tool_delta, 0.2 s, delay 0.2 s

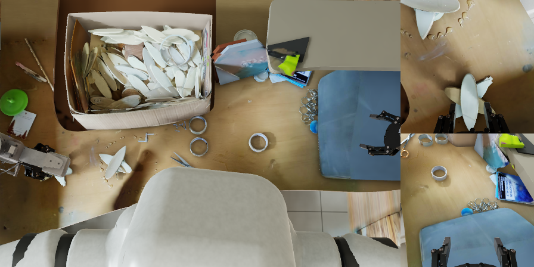R 416 869 227, -61 71 36, 34 -18 92, 69. L -405 983 163, 20 98 -6, -28 0 -96, 44. Camera 1021, 0 97 25, 100 0 0

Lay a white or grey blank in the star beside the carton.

R500500500500500500501 L502500508500500499499
